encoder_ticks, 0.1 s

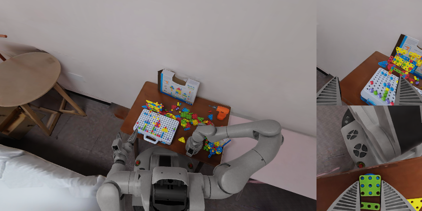R joints 45 -56 -148 -141 -8 -19 54, 302 -181 23, 0 0 -100, 47 88 0, 41. L joints 141 -18 -10 -168 -18 31 -11, 354 264 190, 93 0 -36, 12 -94 31, 119. Camera -106 44 1260, 54 2 -84, 5 -100 1
2564,1416,361,441,1956,1834,2664,41,3658,1849,1929,138,1846,2397,1918,119

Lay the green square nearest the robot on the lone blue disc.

2556,1419,361,443,1951,1829,2659,38,3658,1849,1929,138,1846,2397,1918,119
